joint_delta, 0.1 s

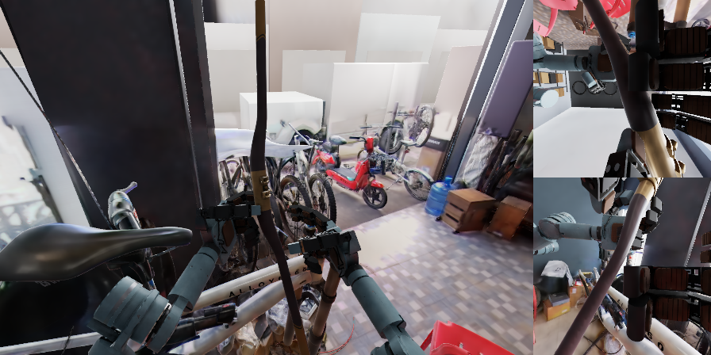R joints 98 -99 48 104 -68 -50 -48, 437 -183 1326, 13 99 -9, -91 16 38, 144, tips -78 -43 124, -126 -205 91, -100 -216 88, -14 -82 61, 5 -92 53. L joints -125 -107 -51 80 27 -28 50, 474 -120 1406, -42 -87 24, 83 -48 -30, 32, tips -72 81 102, -78 128 113, -50 129 109, -12 82 60, 8 92 52. Torso joints 371. Base. Head -15 25. Camera 43 -13 1697, 87 -23 -44, -26 -96 -1

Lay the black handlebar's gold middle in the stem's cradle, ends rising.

R502497499495497500503501t501499500i500501501m501501501r500500500l500500499 L500500500500500500500468t500500500m500500500 E500500
